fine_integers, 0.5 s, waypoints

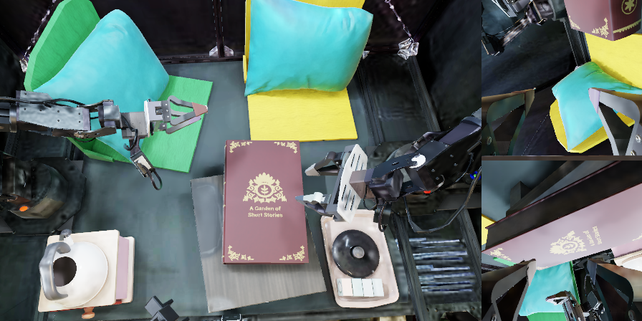R -64 -168 189, 17 63 -76, -88 45 17, 59. L 85 45 239, 15 -95 -26, 33 29 -90, 60. Camera -255 -24 793, 39 -2 -92, -5 -100 0
-6416,-16793,18879,-12643,22195,6744,5928,8535,4467,23882,2503,22460,-16742,5951

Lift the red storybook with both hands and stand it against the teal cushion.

-17920,-17266,17769,-13466,25417,2505,6040,4421,8519,16672,-485,24971,-16929,6001
